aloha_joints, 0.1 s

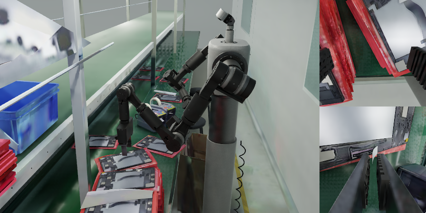R joints -44 100 -16 -88 11 109 31, 344 -104 37, 65 -23 -73, 69 -24 68, 8. L joints -117 -98 97 -109 4 138 -7, 480 426 207, -3 -1 -100, -1 -100 1, 80. Camera 125 1767 930, 13 -93 -34, -99 -14 0
[-2.038, -1.704, 1.696, -1.900, 0.068, 2.410, -0.115, 1.00, -0.762, 1.742, -0.277, -1.541, 0.198, 1.901, 0.549, 0.10]

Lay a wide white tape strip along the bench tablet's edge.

[-2.038, -1.704, 1.696, -1.900, 0.068, 2.410, -0.115, 1.00, -0.775, 1.756, -0.283, -1.545, 0.194, 1.923, 0.558, 0.11]
